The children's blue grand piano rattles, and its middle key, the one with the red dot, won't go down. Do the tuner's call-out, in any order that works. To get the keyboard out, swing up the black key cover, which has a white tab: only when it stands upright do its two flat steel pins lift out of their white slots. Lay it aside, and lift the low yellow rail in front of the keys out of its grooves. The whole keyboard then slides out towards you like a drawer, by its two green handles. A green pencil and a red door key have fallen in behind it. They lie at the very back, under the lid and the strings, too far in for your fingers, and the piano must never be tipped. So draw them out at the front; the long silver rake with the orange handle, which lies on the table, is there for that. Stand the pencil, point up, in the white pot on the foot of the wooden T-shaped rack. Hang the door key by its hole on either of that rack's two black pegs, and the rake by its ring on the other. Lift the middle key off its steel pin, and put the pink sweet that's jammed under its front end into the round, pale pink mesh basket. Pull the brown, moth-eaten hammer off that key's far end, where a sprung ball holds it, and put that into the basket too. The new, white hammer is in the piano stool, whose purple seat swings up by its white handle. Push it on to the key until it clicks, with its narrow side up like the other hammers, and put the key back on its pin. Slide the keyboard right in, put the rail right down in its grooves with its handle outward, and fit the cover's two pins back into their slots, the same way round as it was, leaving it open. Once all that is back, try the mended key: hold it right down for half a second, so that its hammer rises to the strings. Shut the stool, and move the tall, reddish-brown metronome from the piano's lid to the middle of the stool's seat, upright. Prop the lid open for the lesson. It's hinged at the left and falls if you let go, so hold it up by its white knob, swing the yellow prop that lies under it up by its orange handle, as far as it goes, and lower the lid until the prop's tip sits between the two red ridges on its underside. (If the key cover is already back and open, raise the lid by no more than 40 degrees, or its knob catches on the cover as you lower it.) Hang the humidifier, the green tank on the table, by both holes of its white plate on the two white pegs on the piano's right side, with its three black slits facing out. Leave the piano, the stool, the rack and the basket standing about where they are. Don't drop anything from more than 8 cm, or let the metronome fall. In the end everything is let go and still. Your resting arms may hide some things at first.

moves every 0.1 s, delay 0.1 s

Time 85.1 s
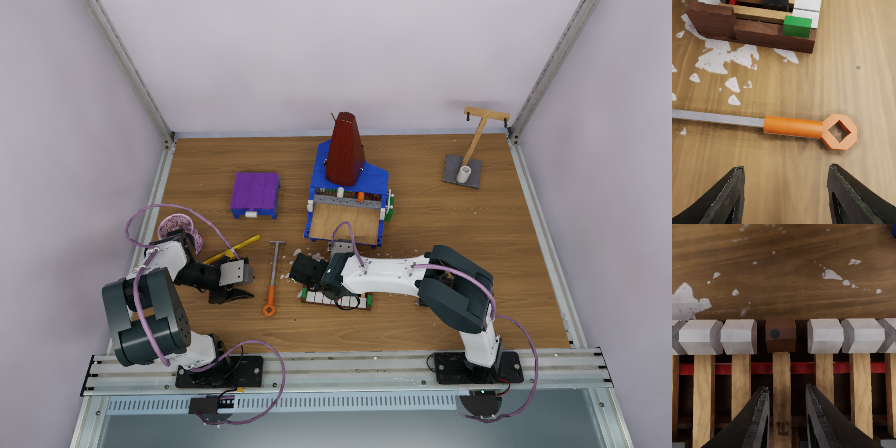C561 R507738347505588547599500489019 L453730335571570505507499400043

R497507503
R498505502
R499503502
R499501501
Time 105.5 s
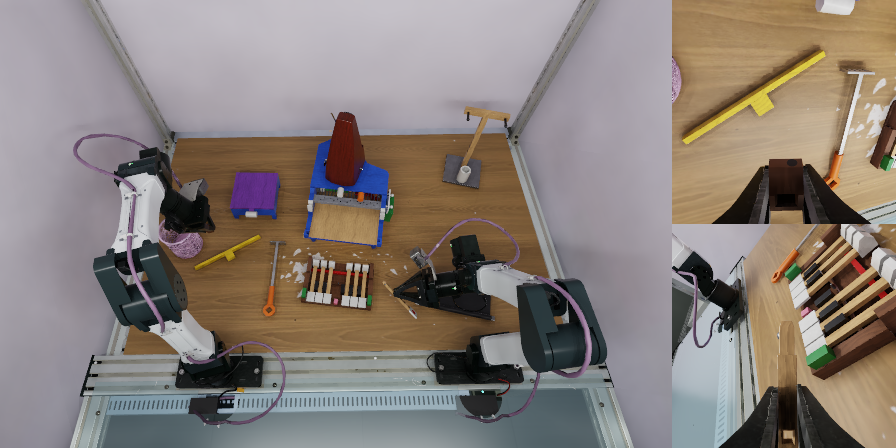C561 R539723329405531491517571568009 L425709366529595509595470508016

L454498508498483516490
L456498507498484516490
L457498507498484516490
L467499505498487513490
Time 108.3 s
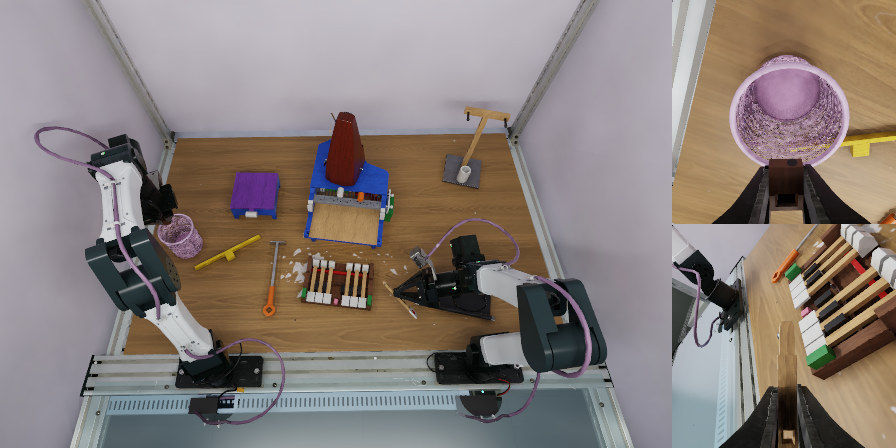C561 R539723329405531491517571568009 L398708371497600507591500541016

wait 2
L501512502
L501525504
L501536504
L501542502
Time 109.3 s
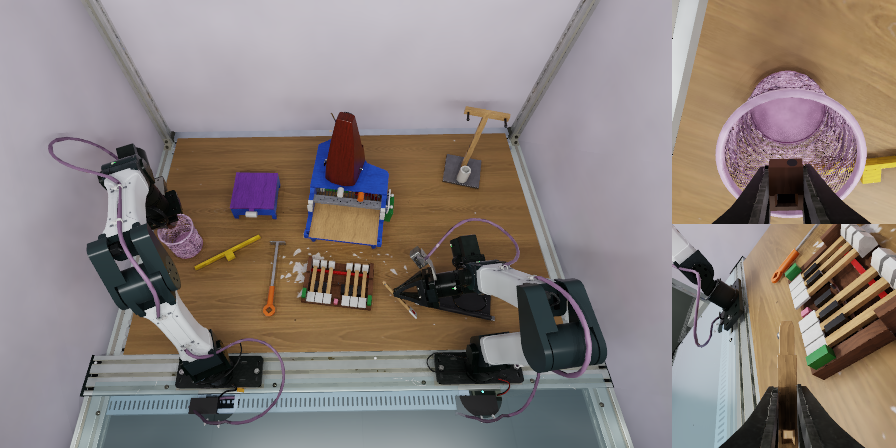C561 R539723329405531491517571568009 L397717373496599510591500541016

L503525497497501498490
L503522497497500498490
L503521497497500498490
L503522496497500498490
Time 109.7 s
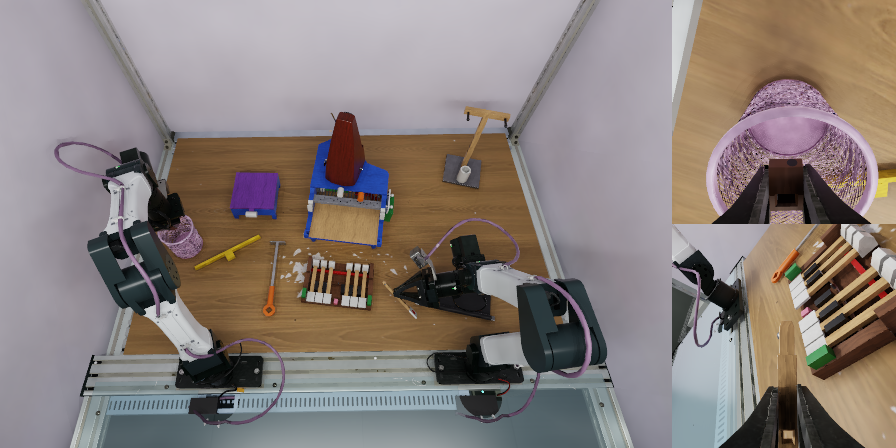C561 R539723329405531491517571568009 L397721374495599510591500541016

L503524494497500498490
L504523494496500498490
L504522494496501498490
L504518495497501498490
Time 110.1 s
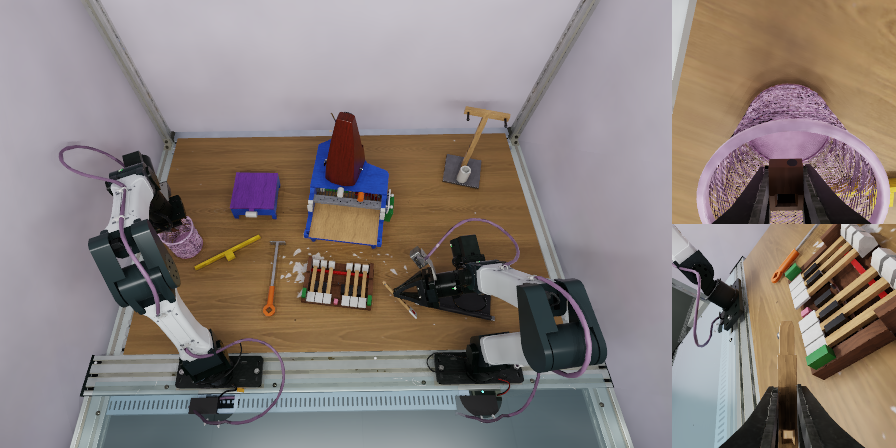C561 R539723329405531491517571568009 L397724375495599510591500541016

L504516494497501498490
L504514493496500498490
L504513493496500498490
L504513492496500498514
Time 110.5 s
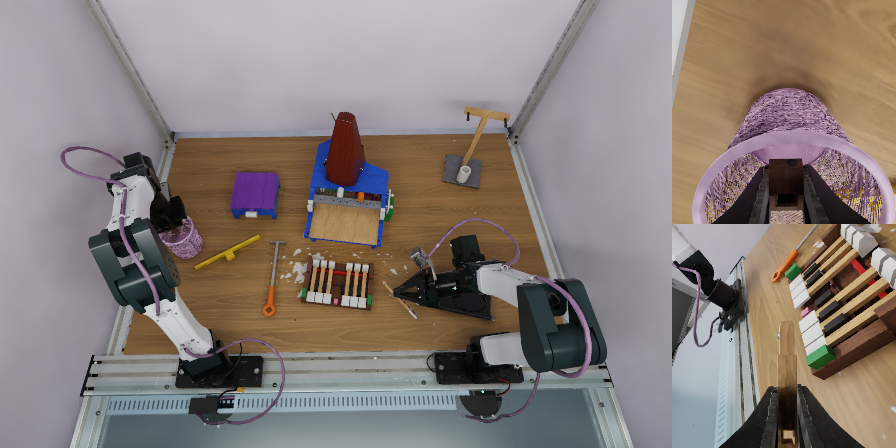C561 R539723329405531491517571568009 L396725375495599511591500541016

L504512493496500498509
L503508494497500498508
L501503498
hold
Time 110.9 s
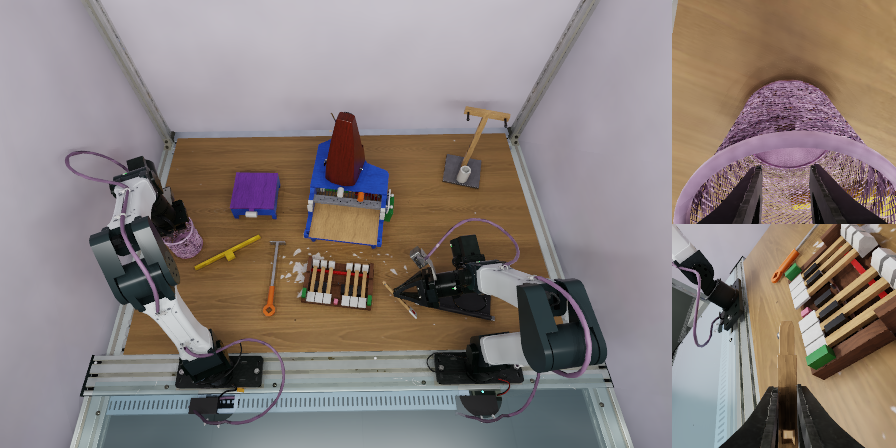C561 R539723329405531491517571568009 L397729373497600507591500541024

hold
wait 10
R509500500500502500492 L501489498
R517500500500503500492 L501479497
R524500500501504500492 L501469498
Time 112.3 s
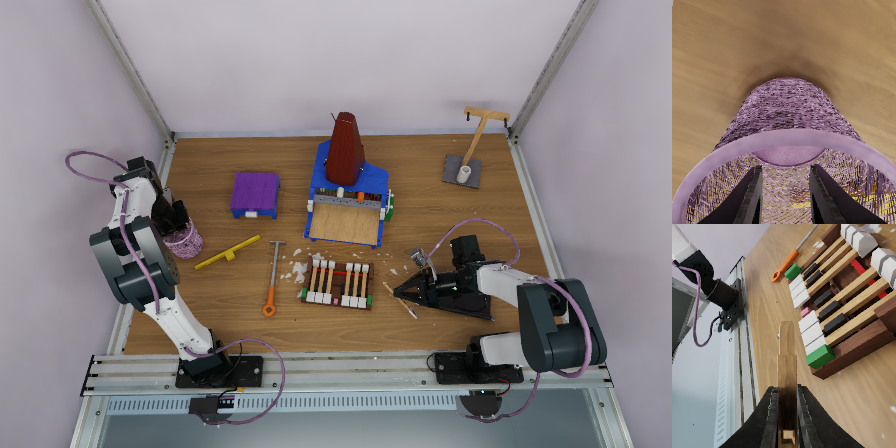C561 R540723329405531492518571568009 L398729373498600506591499541024

R525499500502503500492 L500459501
R522497498502501501492 L499449502504500502500
R519497496502500501492 L500442499504500502500
R517497495502499500492 L501438497504500502500
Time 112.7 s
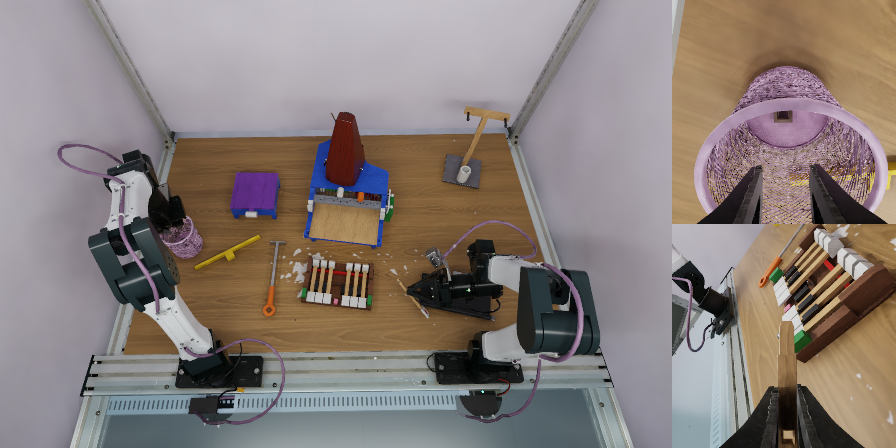C561 R548723331405531499523572566009 L398722372499600505591499541024

R510497495 L515451491503508502500
R505498495502497499492 L529467484502516502500
R501499496502496499492 L529481484501516501500
R501501497501497498492 L535489483501520501500
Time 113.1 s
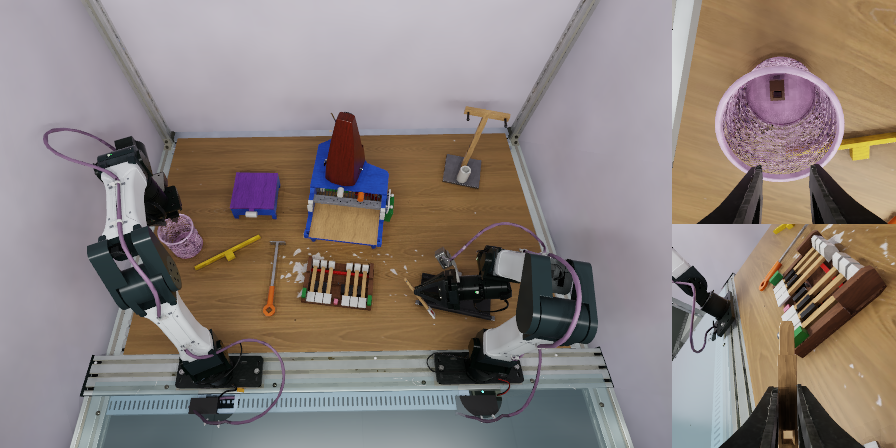C561 R551722330404530502523571566009 L402710371498600507593500535024

R501501499500497498492 L535493484501522502500
R501502500 L526496488501518502500
L531493491503521502500
R501502499 L531493491504522502500
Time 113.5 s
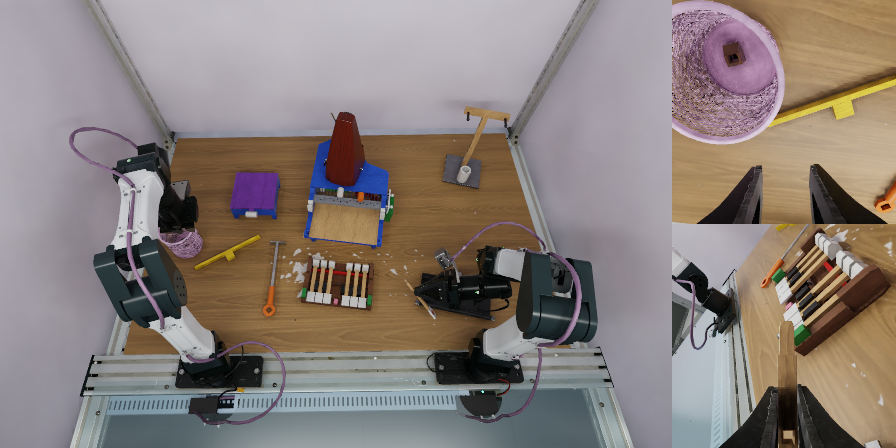C561 R551722330405530500522571567009 L413710365500600503598499518024

L525495491503518502500
L531495492504521502500
L532495493505523502500
L525497493504518502500
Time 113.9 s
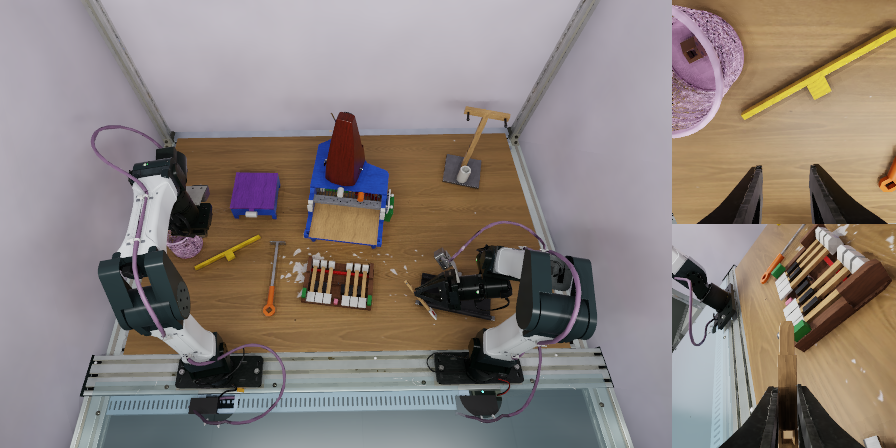C561 R551723330405531499522571567009 L422711361501600502600499500024

L530497493505521502500
L531497493505522502500
L524498495505518502500
L530498494505520502500
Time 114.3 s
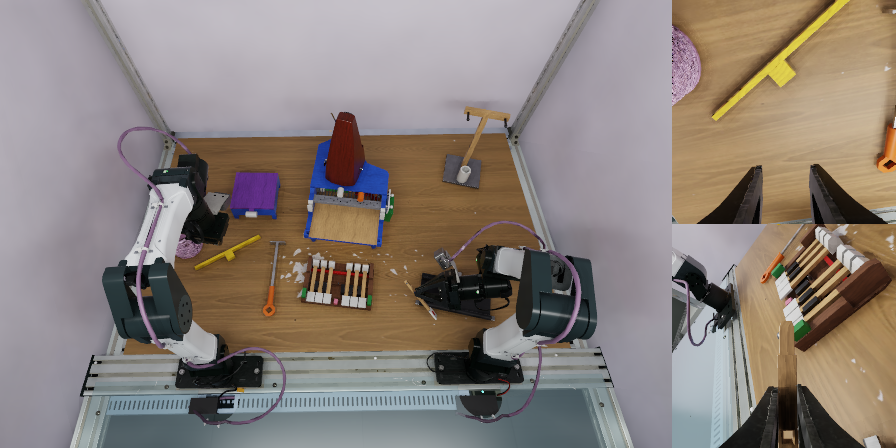C561 R551723330405531499522571567009 L432712357501600501598499480024

L530499493505521501500
L524499495505517501500
L529500493505520501500
L531501494505521501500
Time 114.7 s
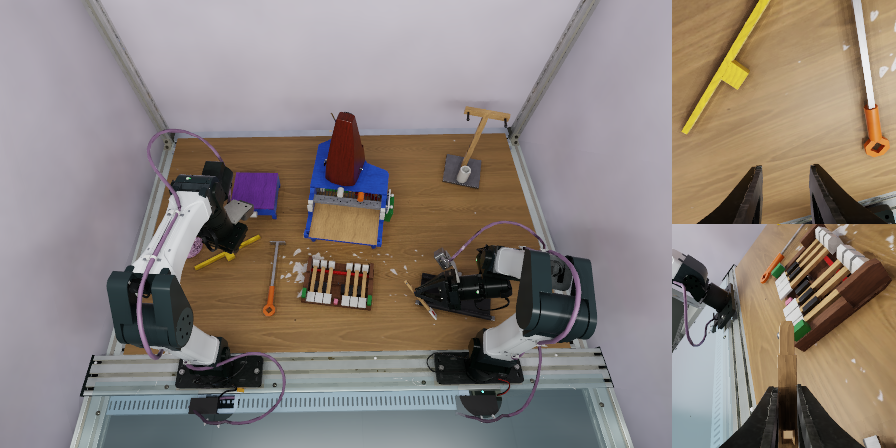C561 R551723330405531499522571567009 L441713353501600500592499462024

L525501495505518501500
L530501494504520501500
L531502494505521501500
L525501496505517501500
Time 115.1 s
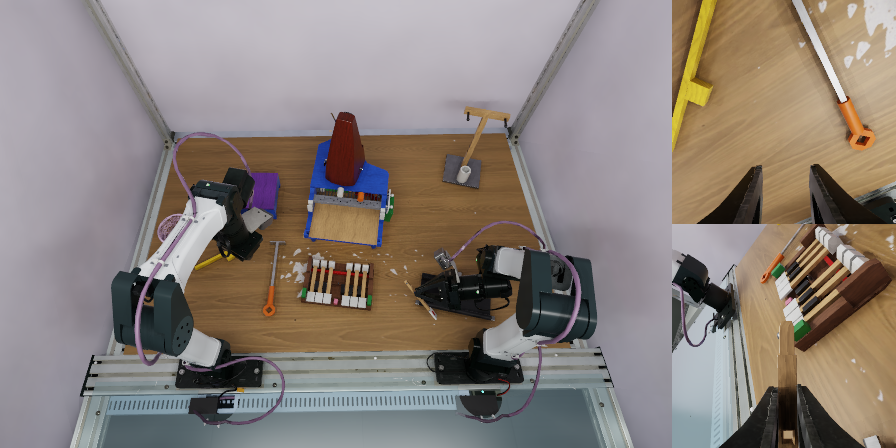C561 R551723330405531499522571567009 L450715350501600499584499446024

L530503493505520501500
L530503494505520500500
L524502496505517500500
L530504494505519500500
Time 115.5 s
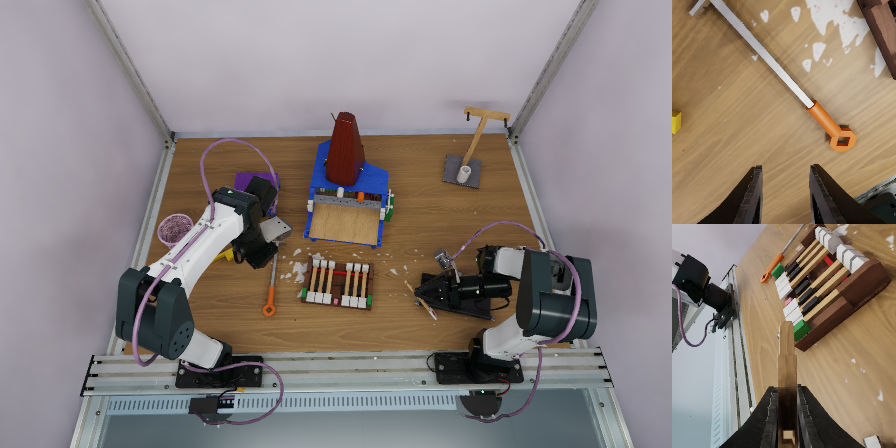C561 R551723330405531499522571567009 L458717346500600498574498433024

L532505494504520500500
L526505496504517500500
L531508494503520500500
L532511494503520501500
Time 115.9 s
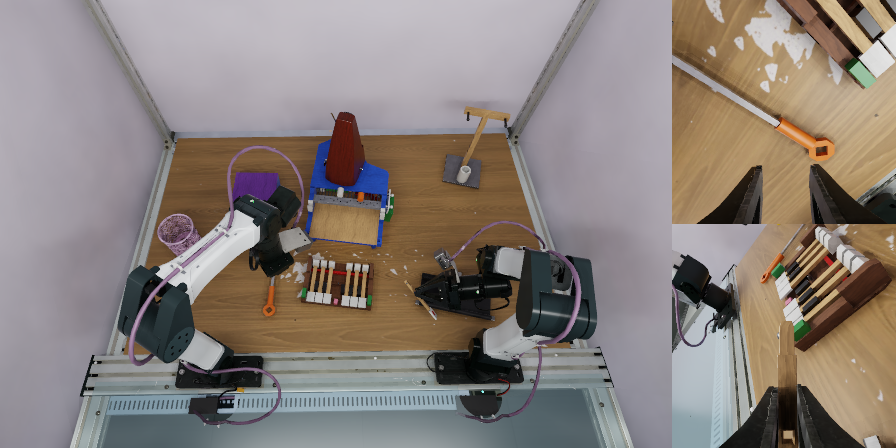C561 R551723330405531499522571567009 L468718342500600499559499419024

L527511495502517501500
L532512493502520501500
L532513494503520500500
L527511496503517500500
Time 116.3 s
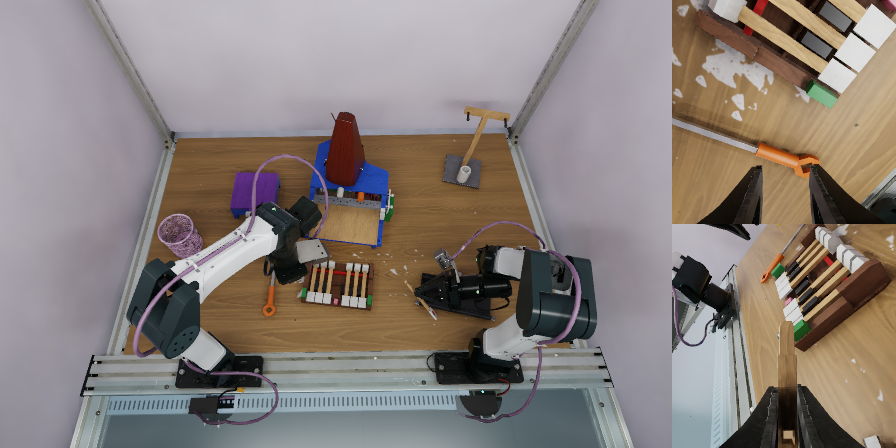C561 R551723330405531499522571567009 L477722339499600498542498409024

L533512494503520500500
L535512494503521499500
L530510497503518499500
L534509497503519498500
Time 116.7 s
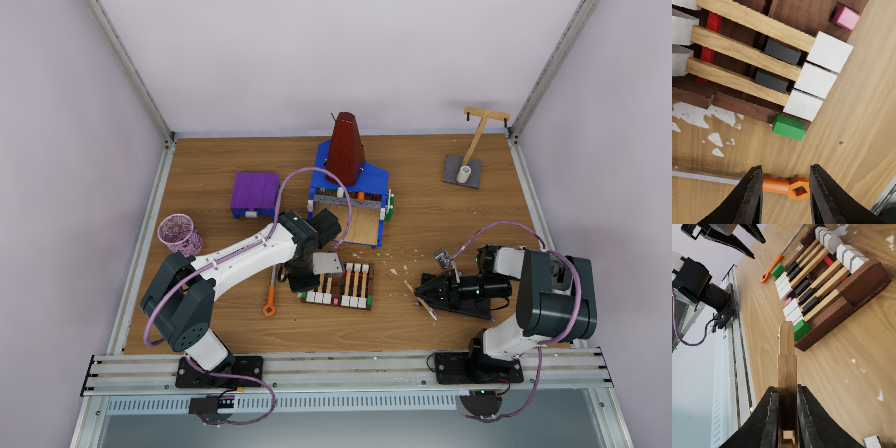C561 R551723330405531499522571567009 L484726335498600496528497404024

L534506500504518497500
L536505500504518497500
L531501502504514496500
L528498504504512496500
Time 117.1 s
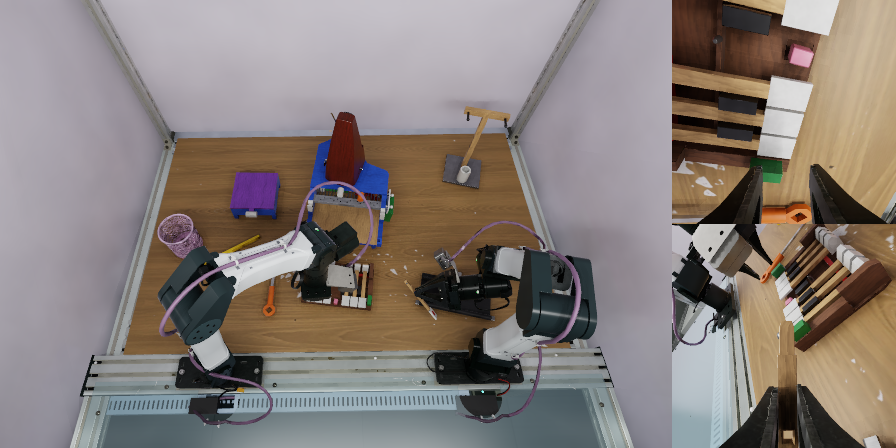C561 R551723330405531499522571567009 L492731331495600495509495400024

L525497505504510496500
L526498504504511496500
L524499503504510496500
L521498504504509496500
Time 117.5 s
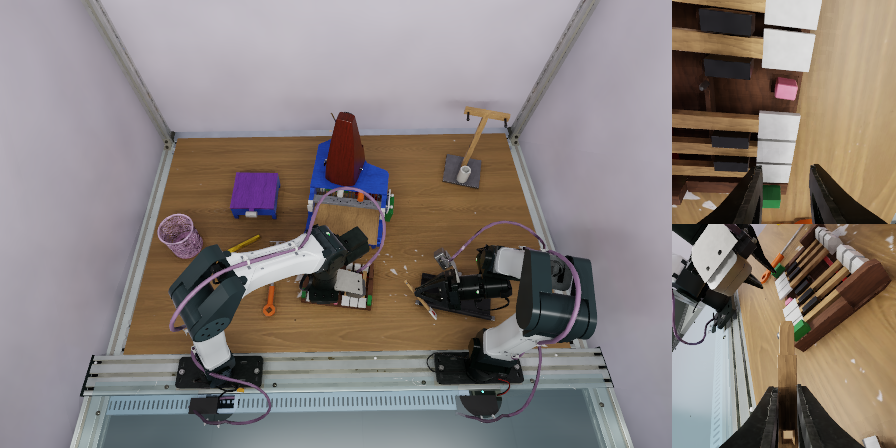C561 R551723330405531499522571567009 L497733330495600495500495400024

L521497505504508496500
L521496505504508496500
L522497504503507496500
L519496505503506496500
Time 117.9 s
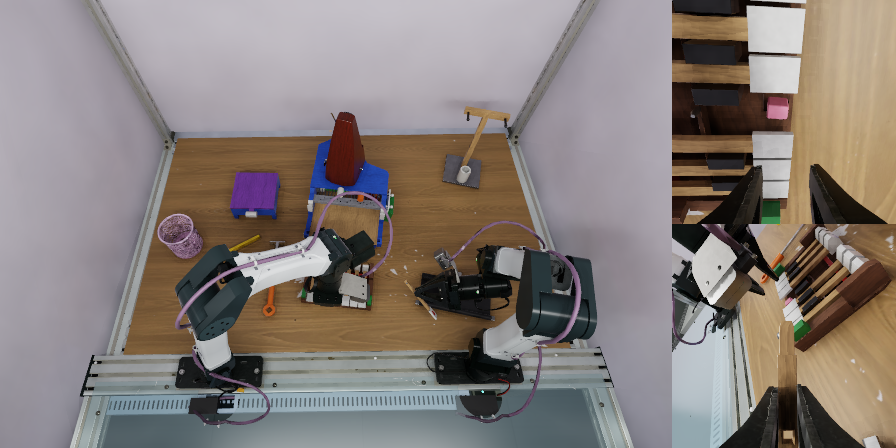C561 R551723330405531499522570567009 L499734329494600495494495400024

L517495506503505496500
L515494506503504496500
L514494506503503496500
L513494506503503496500
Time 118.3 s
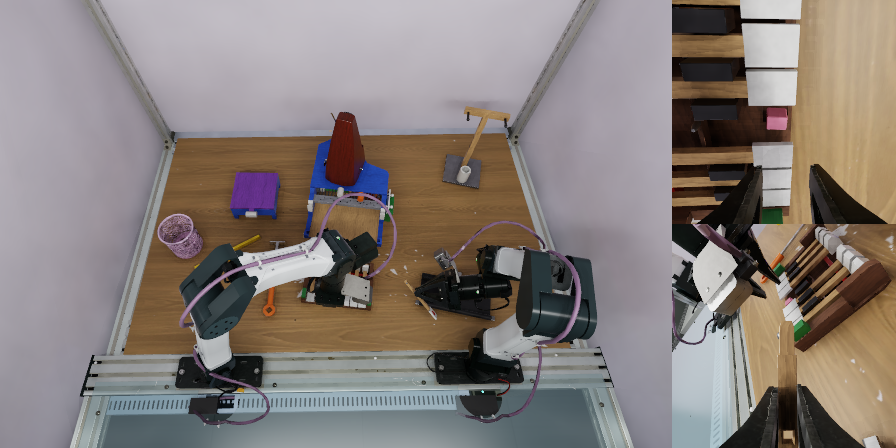C561 R551723330405531499522570567009 L500734329494600495491495401024

L512494505503503496500
L511495505503502496500
L507497503502502497500
L504498503
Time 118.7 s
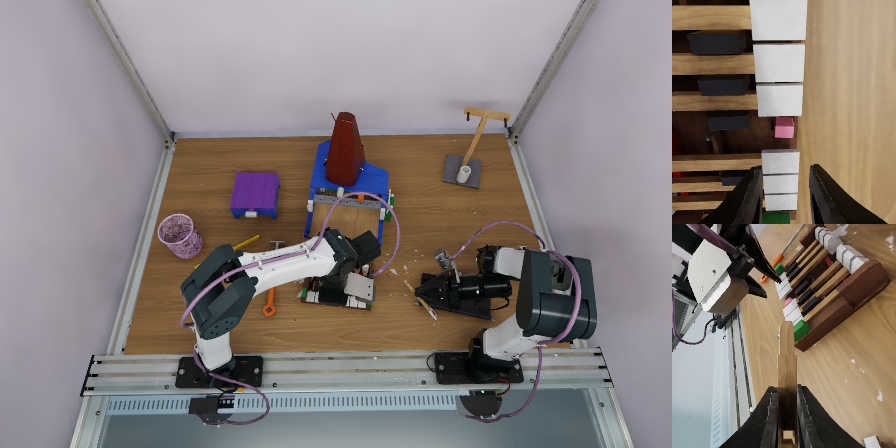C561 R551723330405531499522570567009 L503733329497600497489497401024

L501499502
hold
hold
hold
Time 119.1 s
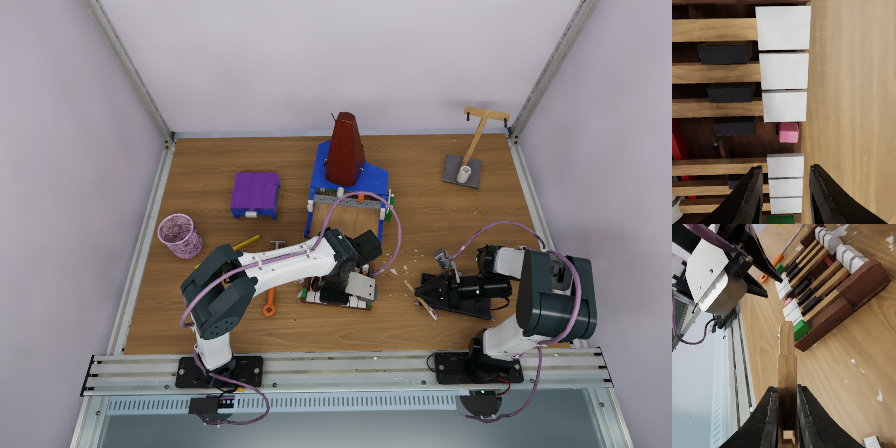C561 R551723330405531499522570567009 L504733330498600498488498401024

hold
L499504499
L500508499501500499500
L500510499
L498511498
L495513495
L494514494
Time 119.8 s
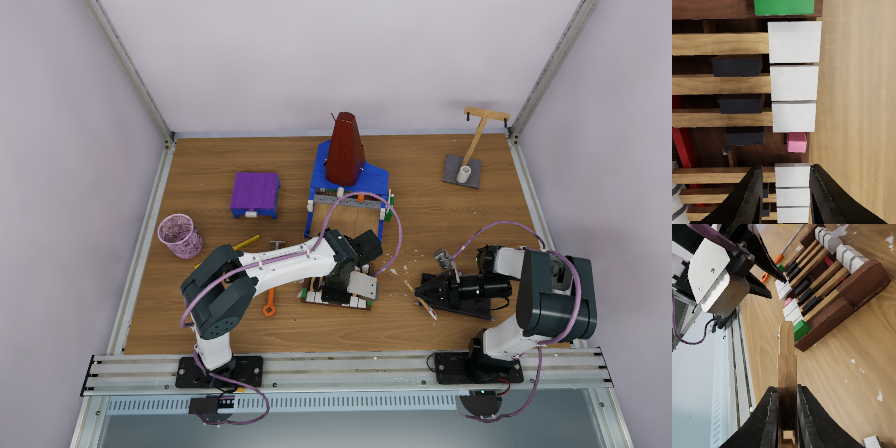C561 R551723330405531499522570567009 L506734331501600500488500401024

L494516494499500501500
L494516494
L494514494
L495511494
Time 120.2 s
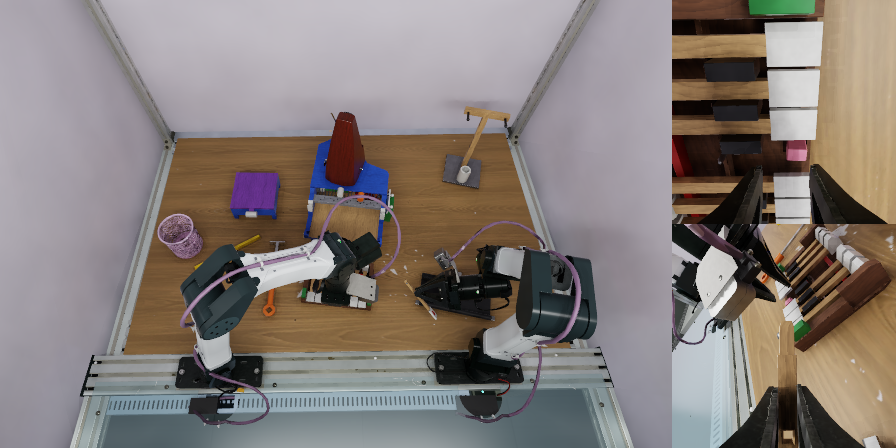C561 R551723330405531499522570567009 L506736331502600500488500401024

L495509495
L494509494
L493509493498500503500
L492509493498500503500
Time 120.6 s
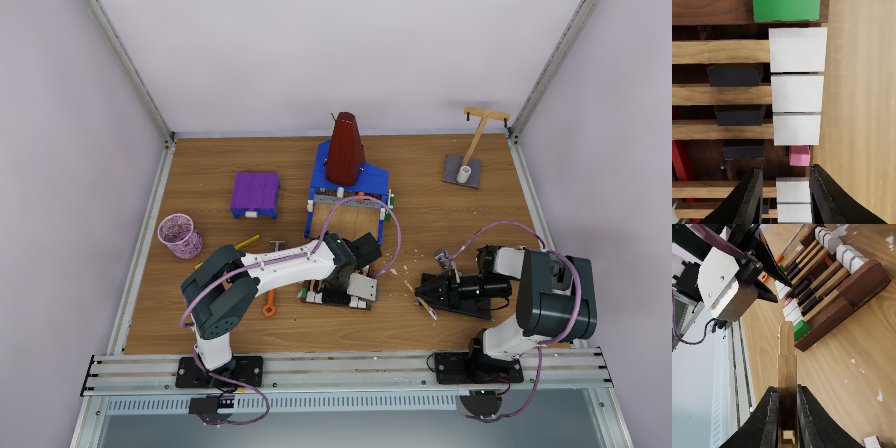C561 R551723330405531499522571567009 L506736331503600501488501401024

L493508494498500503500
L495505496
L498502499
L499501499
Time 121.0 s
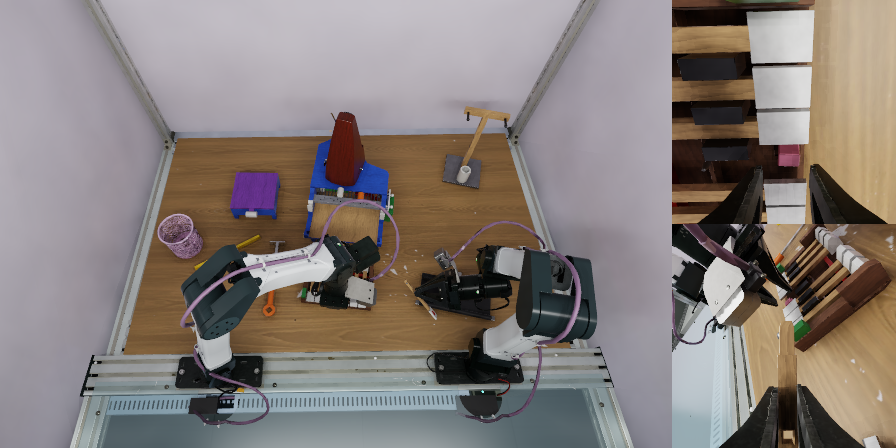C561 R551723330405531499522571567009 L504738330501600499487500401024

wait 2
L500504499
L500507499
L500509499
L501509500
L502508501
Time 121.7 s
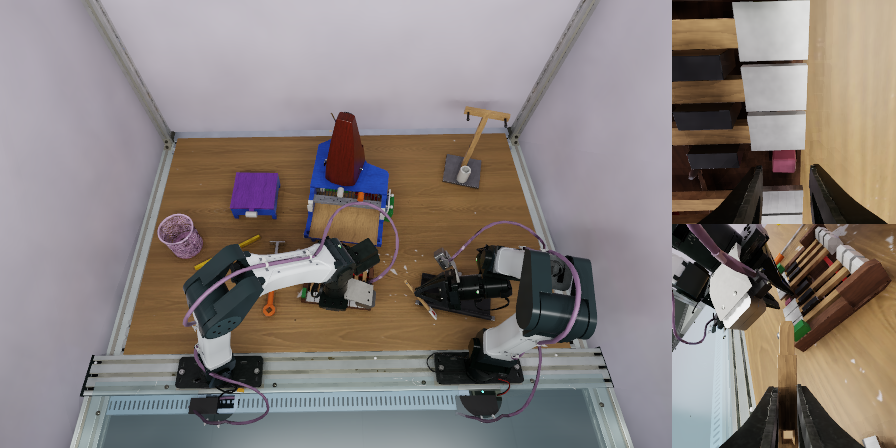C561 R551723330405531499522571567009 L504740329499600499487498401024

L503508502
L503505502
L503503502
L502500502
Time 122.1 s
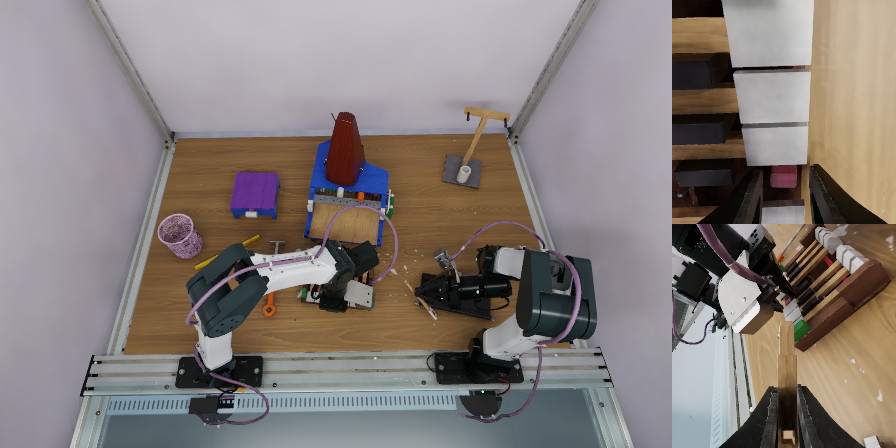C561 R551723330405531499522571567009 L504743329499600498487498401024

hold
hold
hold
L501499501501500499495
L501499501501500499495
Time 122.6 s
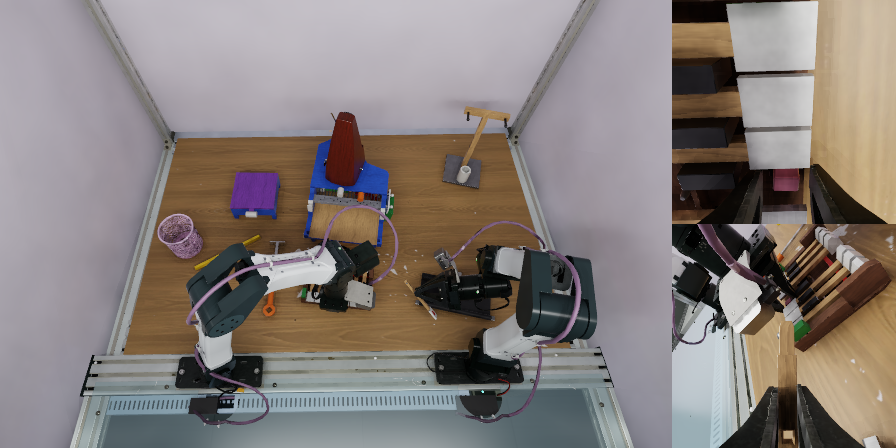C561 R551723330405531499522571567009 L504743329500600499487499401024

L500499501501500499492
L501498501501500499492
L501498501501500499492
L501498501501500499494
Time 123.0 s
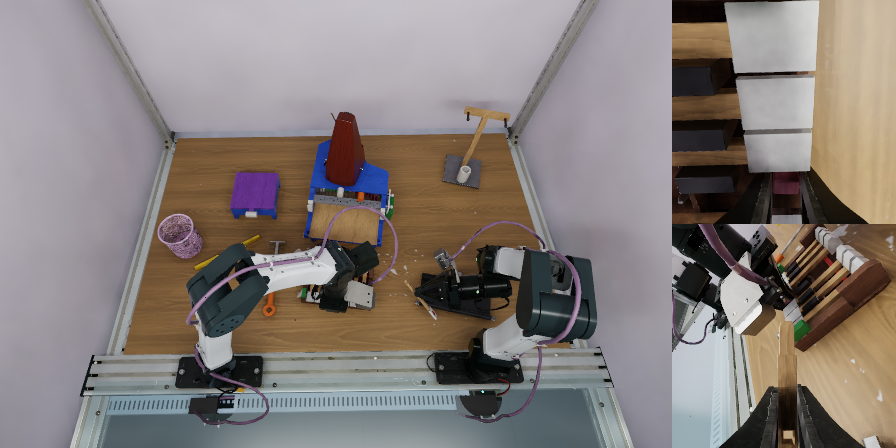C561 R551723330405531499522571567009 L504743329500600499487499401014

L500498500500500499495
L500498500500500500495
L500498500500500500495
L500498500500500500506
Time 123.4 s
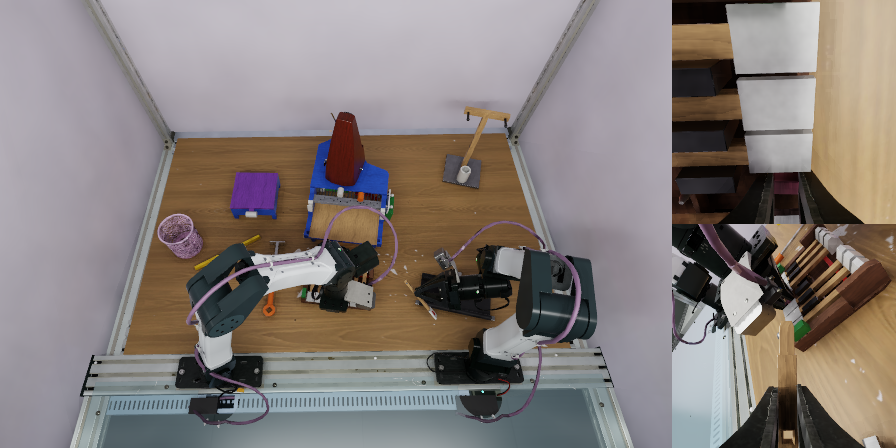C561 R551723330405531499522571567009 L504743329500600499487499401012

L500498500
L500498500
L500498500
L500498500
L500498500
L500498500
L501498501
L501498501
L501498501
L502499501
L502499501
L501499501
L501499501
L502492501
L502486501
L500472501
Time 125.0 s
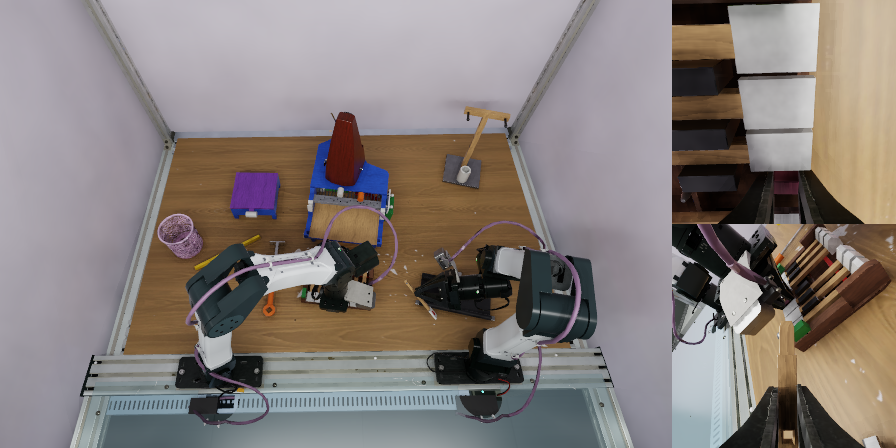C561 R551723330405531499522571567009 L504743329500600499487499401012

L499462502501499499500
L485463505500492500500
L471469509500484501500
L468482508499484502500
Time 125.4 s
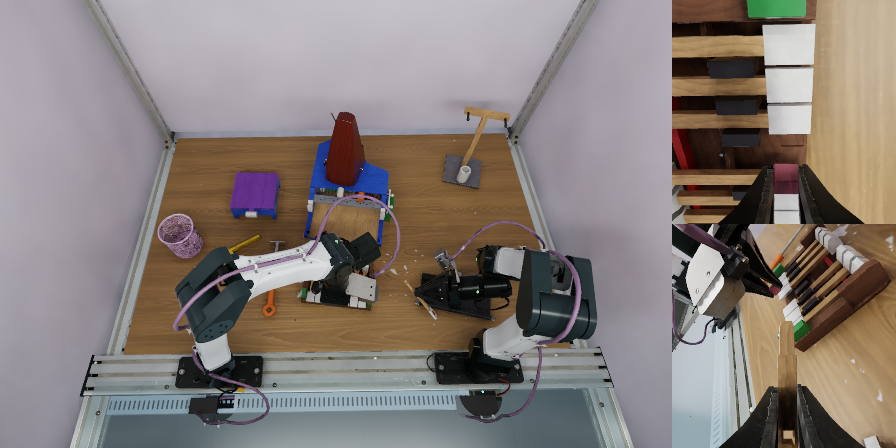C561 R551723330405531499522571567009 L505732331504600502489502401012

L461488511498480503500
L457493510498479503500
L461499506497482504500
L458497507497481504500
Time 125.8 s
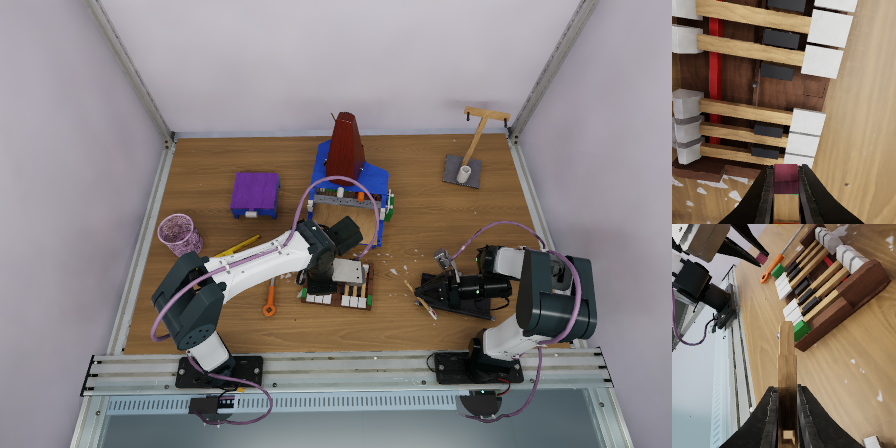C561 R551723330405531499522571567009 L496725335506600504508503400012

L459496508497480504500
L464499506497483504500
L460498508497480504500
L458498507497479503500
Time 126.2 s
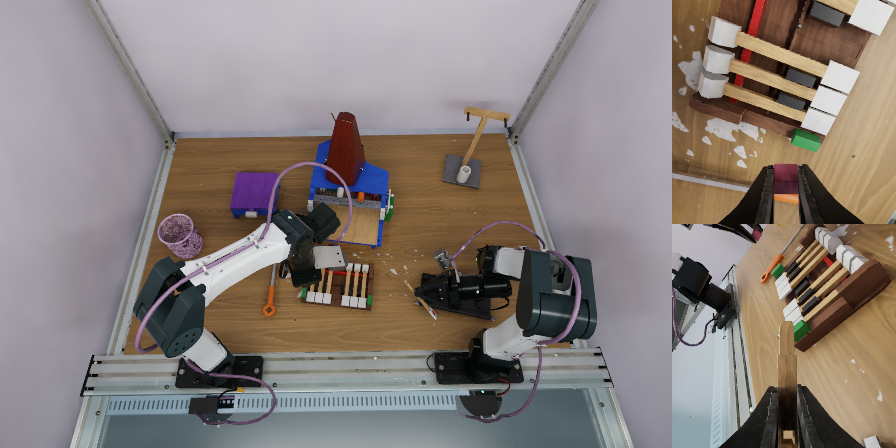C561 R551723330405531499522571567009 L487721339506600505527503404012

L464501505497483504500
L460499507497481503500
L460498507497480503500
L466501504497483503500
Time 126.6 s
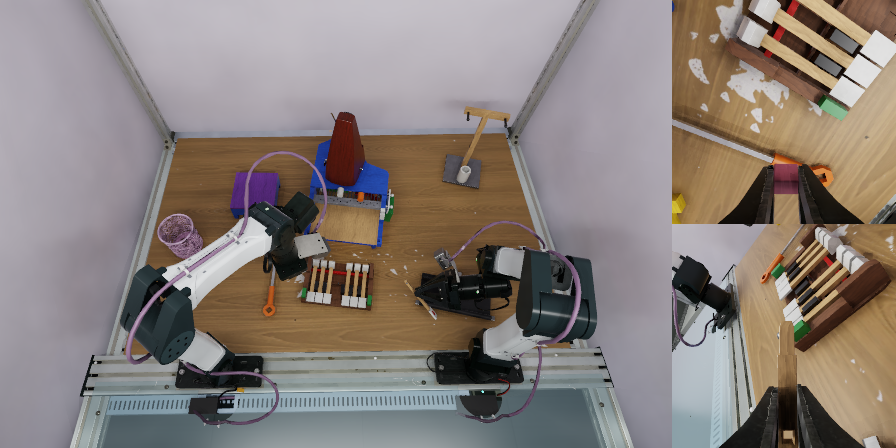C561 R551723330405531499522571567009 L478719343505600506542503409012

L462500506497480503500
L461499506497480503500
L467502504496484503500
L462500508497481502500
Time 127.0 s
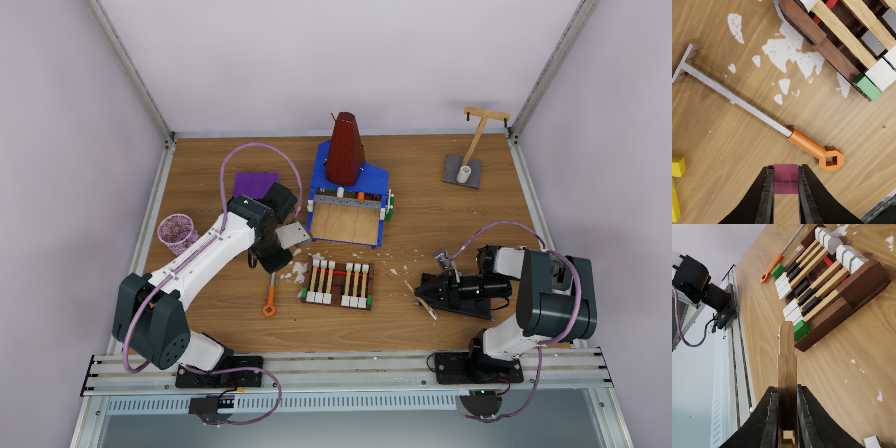C561 R551723330405531499522571567009 L467716346504600506561502420012

L463498509498480502500
L470498507498484501500
L466496510499481501500
L465493513499480501500
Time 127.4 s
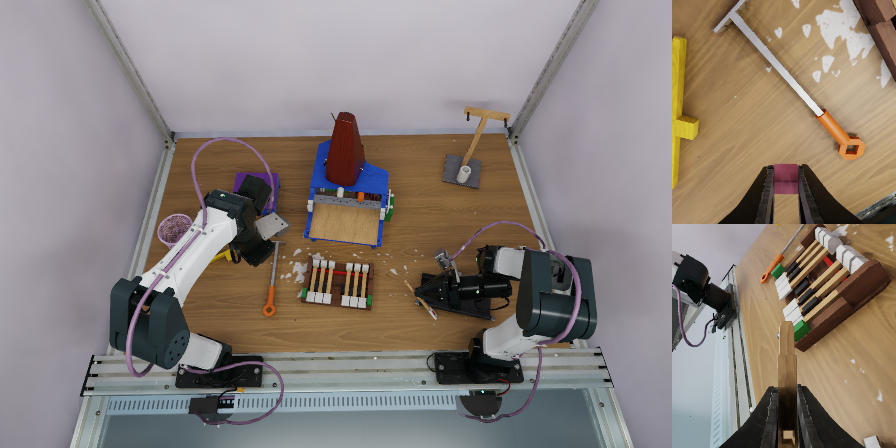C561 R551723330405531499522571567009 L457715349503600506573502432012

L472493512500484500500
L468492515500481500500
L467495514499480500500
L473496512499484500500
